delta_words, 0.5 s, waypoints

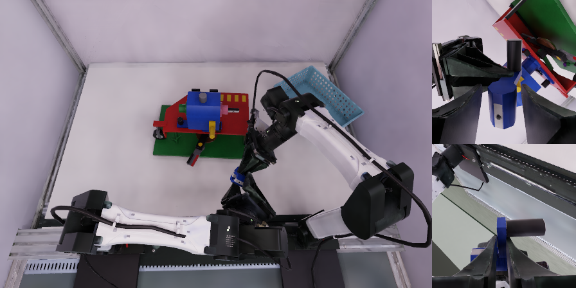R 80 632 250, -66 70 -27, 75 65 -15, 9. L 81 620 211, 32 53 79, -67 71 -21, 42. Camera 837, 1 88 47, 100 -1 0

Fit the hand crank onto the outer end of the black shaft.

R right 0 close 9 L right 2 down 2 near 1 tipnear 1 cw 1
